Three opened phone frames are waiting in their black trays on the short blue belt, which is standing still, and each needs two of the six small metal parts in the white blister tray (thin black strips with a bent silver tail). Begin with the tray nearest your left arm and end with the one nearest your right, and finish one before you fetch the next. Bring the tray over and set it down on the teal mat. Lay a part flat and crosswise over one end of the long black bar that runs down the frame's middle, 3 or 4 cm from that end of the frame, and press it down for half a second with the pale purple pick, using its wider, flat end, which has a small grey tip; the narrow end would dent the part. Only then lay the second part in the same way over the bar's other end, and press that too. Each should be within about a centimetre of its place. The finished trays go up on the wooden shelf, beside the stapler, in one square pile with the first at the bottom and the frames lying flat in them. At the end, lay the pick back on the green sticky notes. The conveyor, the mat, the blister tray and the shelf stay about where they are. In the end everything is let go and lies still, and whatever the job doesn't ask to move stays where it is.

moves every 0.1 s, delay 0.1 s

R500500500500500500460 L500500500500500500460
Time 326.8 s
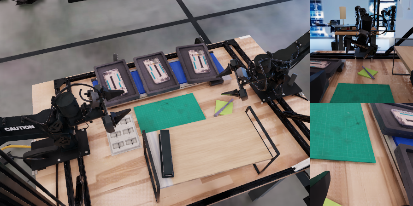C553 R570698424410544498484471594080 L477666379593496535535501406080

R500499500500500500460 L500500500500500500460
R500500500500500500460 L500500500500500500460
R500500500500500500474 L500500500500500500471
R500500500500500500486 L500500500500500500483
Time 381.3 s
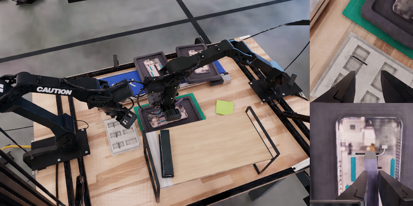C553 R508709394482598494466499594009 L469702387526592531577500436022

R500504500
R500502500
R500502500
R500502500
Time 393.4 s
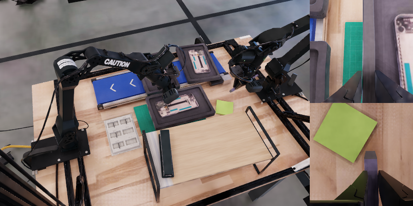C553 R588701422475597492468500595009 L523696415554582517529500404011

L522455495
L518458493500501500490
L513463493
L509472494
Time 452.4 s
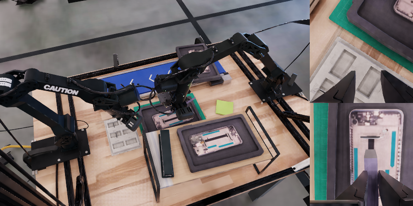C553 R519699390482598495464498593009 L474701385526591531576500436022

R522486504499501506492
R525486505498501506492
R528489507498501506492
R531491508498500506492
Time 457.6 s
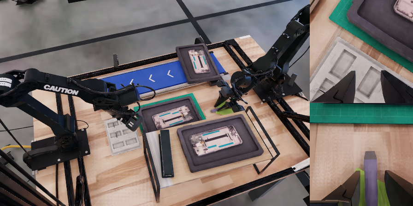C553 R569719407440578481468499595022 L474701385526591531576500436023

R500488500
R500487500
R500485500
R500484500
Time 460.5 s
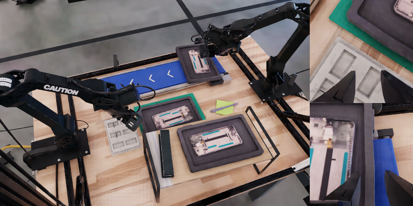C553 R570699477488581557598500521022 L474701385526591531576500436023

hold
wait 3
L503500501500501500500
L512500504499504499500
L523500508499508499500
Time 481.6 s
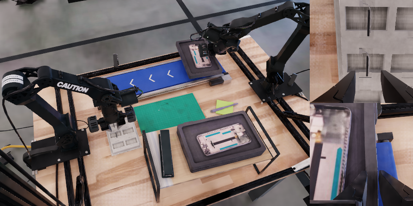C553 R570699478489581557598498522011 L460712376500600500595500531023

hold
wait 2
R497499499499498500490
R489500495499494500490
R477500489498488499490
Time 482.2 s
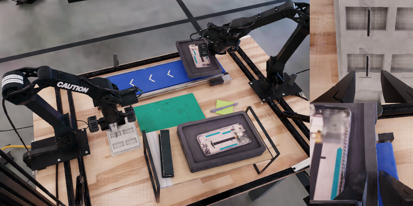C553 R569698478488582556597499523011 L460712376500600500595500531023

R467502482497481498490
R457502476496475498490
R452503469496470497490
R447502463497467498490
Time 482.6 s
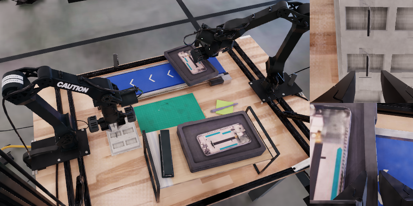C553 R555699470475585547587498549011 L460712376500600500595500531023

R445502456497464499490
R445503449498461500490
R446503445499460501490
R450503441500460502490
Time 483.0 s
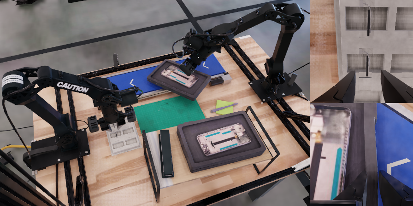C553 R534701452458587525552500586011 L460712376500600500595500531023

R455502440501461503490
R462502440501463504490
R468502444502467505490
R475502449502471505490
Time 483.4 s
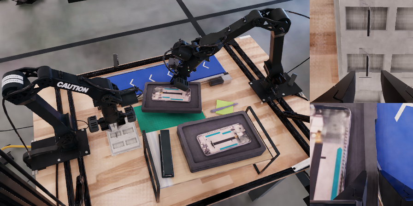C553 R517703429448585500501501600011 L460712376500600500595500531023

R481501457501476505490
R487500468501482504490
R492500481500490503490
R497500492500496501490
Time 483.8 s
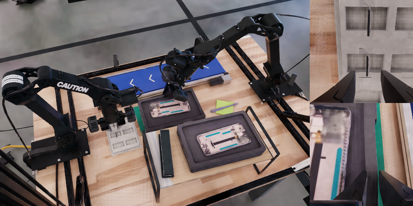C553 R510704414445582484471499596011 L460712376500600500595500531023

hold
hold
hold
hold
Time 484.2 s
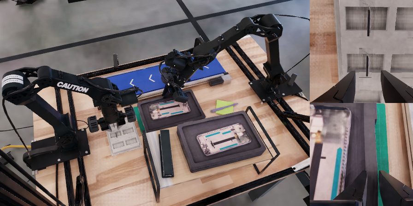C553 R510704413445582483469499595011 L460712376500600500595500531023

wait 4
R499505500
R500510500
R500513499
R500514500
R500514500
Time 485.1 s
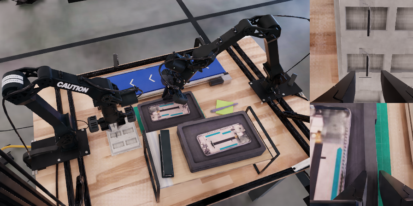C553 R509708413445582483469500595011 L460712376500600500595500531023

R500514501
R500513501
R500513500
R500508500
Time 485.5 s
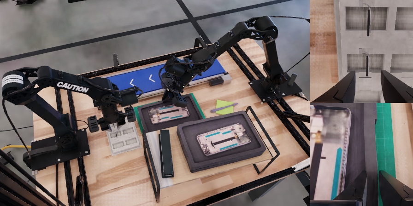C553 R509713413445582483469500595011 L460712376500600500595500531023

R500505500
R500505500
R500505501
R501504501
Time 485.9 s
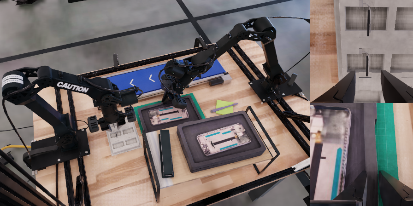C553 R509715413445582483469500595011 L460712376500600500595500531023

R501502501
hold
R501501501500501500514
R500500501500501500513
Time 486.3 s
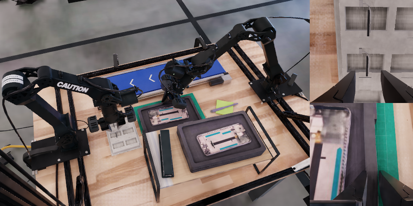C553 R509715413445582483469500595011 L460712376500600500595500531023

R501501500500500500511
hold
R500496500
R500492500
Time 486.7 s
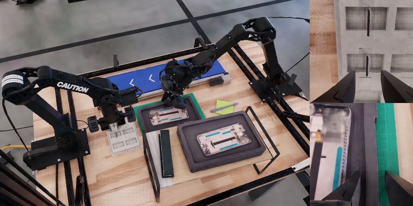C553 R510716413445582483469500595022 L460712376500600500595500531023

R499487500
R500485500
R499483500
R500484499
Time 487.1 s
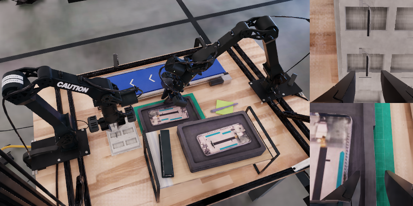C553 R509711413445582483469500595022 L460712376500600500595500531023

R499490500
R500498500
hold
hold
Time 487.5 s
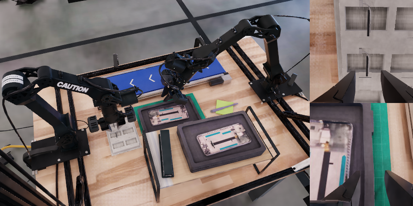C553 R509708413445582483469500595022 L460712376500600500595500531023

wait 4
R503498499
R512494495
R524488491
R537485487
R548483487
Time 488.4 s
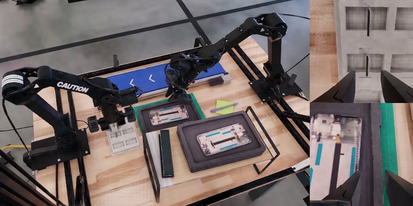C553 R516704410445581482469500595022 L460712376500600500595500531023

R557485487
R563488490
R567494494
R568500498
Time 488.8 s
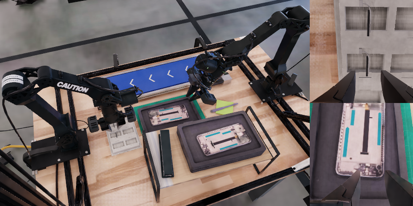C553 R539698406444581483469499595022 L460712376500600500595500531023

R565506501499499500500
R561512504
R554517508499499501500
R545519508
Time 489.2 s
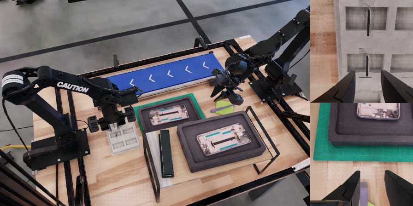C553 R564701406444581482468499595022 L460712376500600500595500531023

R535517508
R525514506
R514509504
R506503501
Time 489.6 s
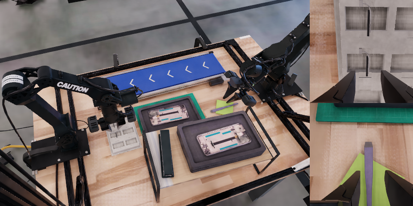C553 R577707409443580481468499595022 L460712376500600500595500531023

R501500500
hold
hold
hold
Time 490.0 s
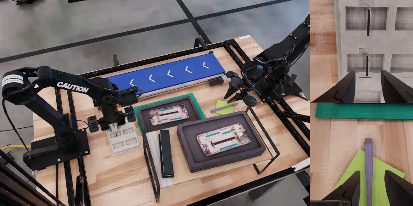C553 R578707409443580481468499595022 L460712376500600500595500531023

hold
L500504500
L500509500
L500511500
L501510500
L500507500
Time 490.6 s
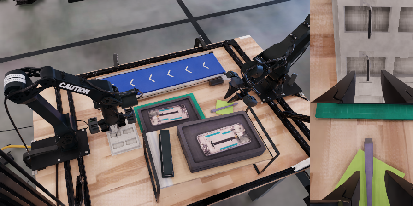C553 R578707409443580481468499595022 L460715376500600500595500531023

L500506500
L500507500
L500507500
L500505500
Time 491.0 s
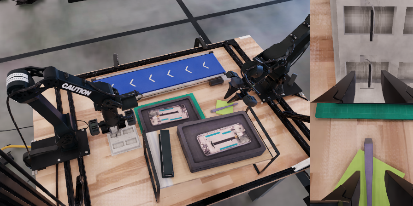C553 R578707409443580481468499595022 L459718376500600500595500531023

L500505500
L501504500
L501503501
hold
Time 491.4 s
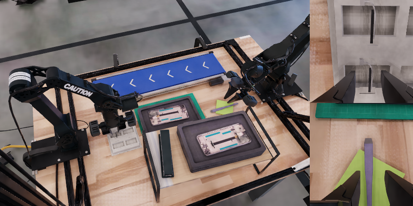C553 R578707409443580481468499595022 L459720376500600500595500531023

hold
L500500500500500500477
L501500500500500500477
L500500500500500500488
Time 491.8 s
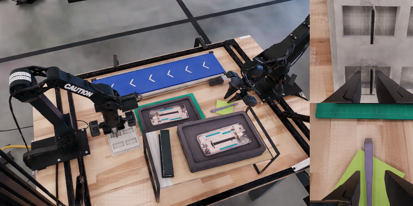C553 R578707409443580481468499595022 L459720376500600500595500531011

L500500500500500500491
L501499500500500500491
L500500500500500500491
L500496500
L499492500
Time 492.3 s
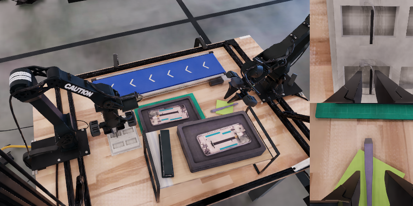C553 R578707409443580481468499595022 L460720376500600500595500531010

L500488500
L500486500
L501487500
L501493500
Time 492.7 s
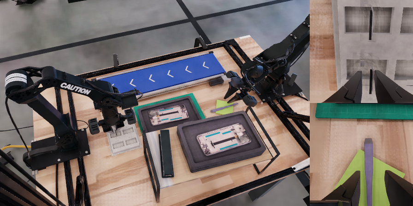C553 R578707409443580481468499595022 L459716376500600500595500531010

L500498500
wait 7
L502499501
L506496502
L513493504
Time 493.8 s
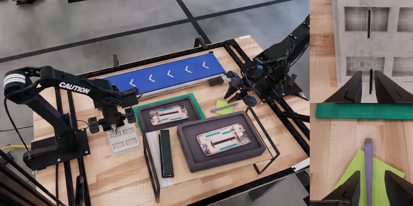C553 R578707409443580481468499595022 L460714376500600500595500531010

L519490507
L525488510500501500490
L531486511
L535486513
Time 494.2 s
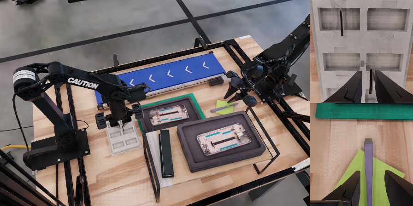C553 R578707409443580481468499595022 L468710379500600500595500530010

L539486514500501499490
L541487515500502499490
L543488516
L544490517500502500490
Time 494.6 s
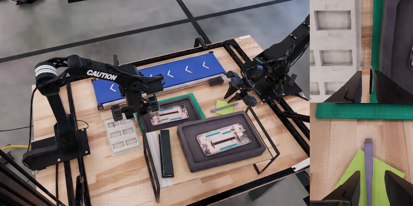C553 R578707409443580481468499595022 L484705385500600500596500529010

L545492518
L544496517
L542498516500501500490
L539500516501502500490
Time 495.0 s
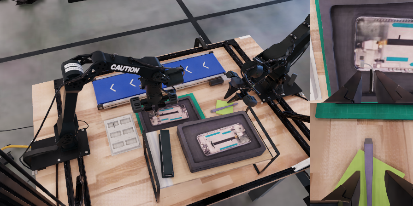C553 R578707409443580481468499595022 L502703392500600500596500527010

L537503516
L534505514
L531506512500502500490
L527507511
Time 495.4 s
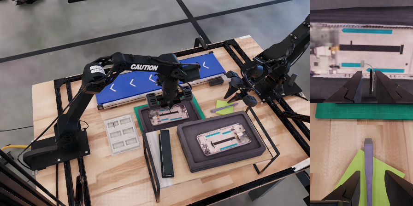C553 R578707409443580481468499595022 L516705398500600500597500525010

L523507510
L518507508
L514505507
L510504505
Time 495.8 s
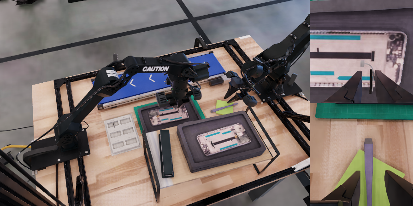C553 R578707409443580481468499595022 L525708401500600500597500524010

L506503502
L502501501
hold
hold
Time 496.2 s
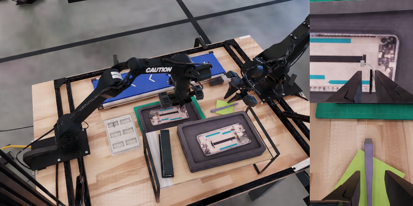C553 R578707409443580481468499595022 L527710402500600500597500524010

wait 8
L500505501
L500510500500501500490
L500512500
L499511500
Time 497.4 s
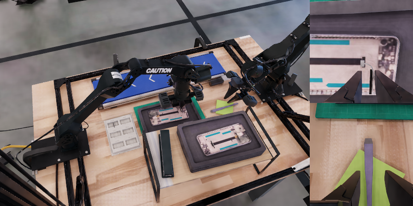C553 R578707409443580481468499595022 L527712402500600500597500524010

L499508501
L500507500
L500506500
L499505500
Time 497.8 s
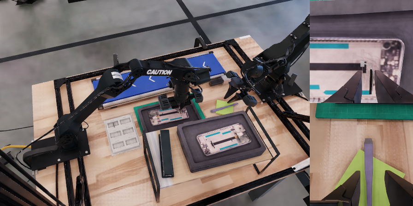C553 R578707409443580481468499595022 L527715402500600500597500523010

L499504500
L500502500
hold
L500501500500500501514
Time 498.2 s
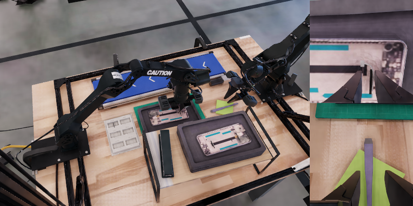C553 R578707409443580481468499595022 L527716402500600500597500523010

L500500501500500500514
L499500500500500500511
hold
hold
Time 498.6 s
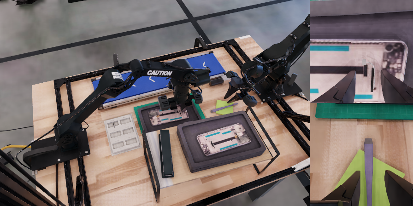C553 R578707409443580481468499595022 L527716402500600500597500523022

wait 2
L500496500
L500492500
L500488500
L501486500
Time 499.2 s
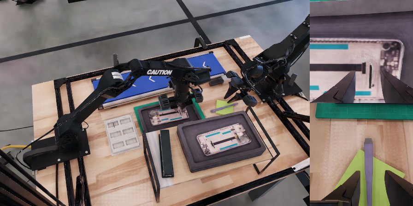C553 R578707409443580481468499595022 L527714402500600500597500523022

L501485500
L500489501
L500495500
hold
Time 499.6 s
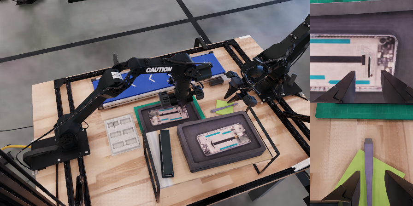C553 R578707409443580481468499595022 L527709402500600500597500523022

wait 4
L498500500
L495498501
L489496502
L483493503
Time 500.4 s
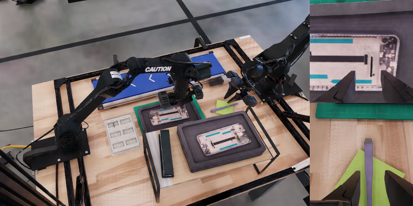C553 R578707409443580481468499595022 L525708402500600500597500523022

L477492503500499500500
L472491502
L466492501
L461493500500499501500
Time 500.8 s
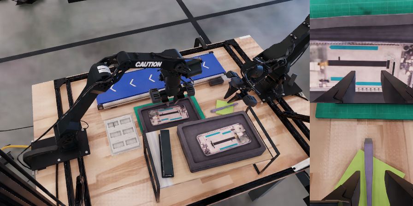C553 R578707409443580481468499595022 L516705403500600500597500525022

L458494498
L454497496500498500500
L451500493
L449503491500498500500
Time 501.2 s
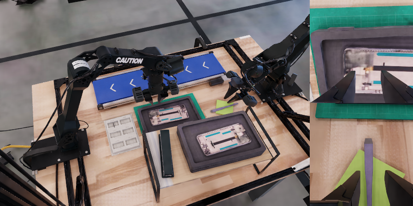C553 R578707409443580481468499595022 L499702402500600500596500526022

L449506489
L449509487500498501500
L451511485
L454513484
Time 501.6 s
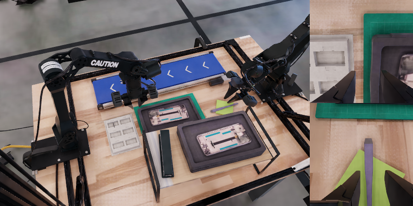C553 R578707409443580481468499595022 L478704398500600500596500529022

L458514484499498500500
L463515485
L468514487
L475512488
